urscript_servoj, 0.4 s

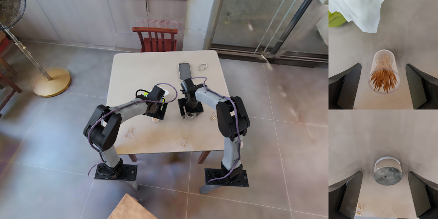R joints 27 116 82 -46 3 14, 340 -105 18, 18 4 -98, 23 -97 1, 76. L joints -31 98 61 -28 -8 -15, 316 102 42, 43 -11 -90, -26 -97 0, 74. Camera -163 19 920, 51 3 -86, 5 -100 -1
servoj([0.4766, 2.0253, 1.4396, -0.8054, 0.0504, 0.2365]) # right
rq_move(32) # right
servoj([-0.5466, 1.7117, 1.0682, -0.4856, -0.1324, -0.2615]) # left
rq_move(39) # left

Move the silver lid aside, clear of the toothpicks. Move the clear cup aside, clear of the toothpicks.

servoj([0.4766, 2.0260, 1.4381, -0.8008, 0.0504, 0.2365]) # right
rq_move(45) # right
servoj([-0.5466, 1.7117, 1.0682, -0.4856, -0.1310, -0.2615]) # left
rq_move(51) # left
